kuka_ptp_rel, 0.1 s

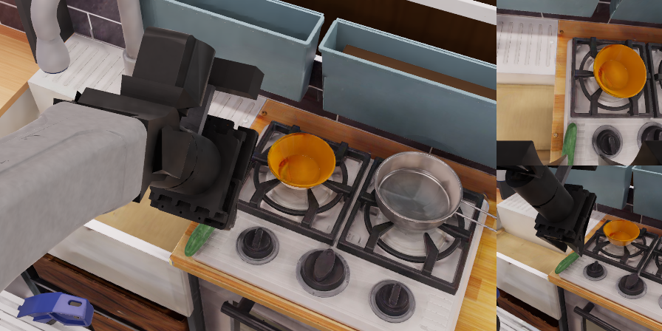R joints 8 71 37 -24 9 3, 261 12 52, 54 -9 -84, 2 -99 12, 36. Camera -44 -174 613, 54 26 -80, 43 -90 0

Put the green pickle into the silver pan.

PTP_REL {A1 0.15, A2 -1.08, A3 -0.96, A4 0.22, A5 0.12, A6 1.35}
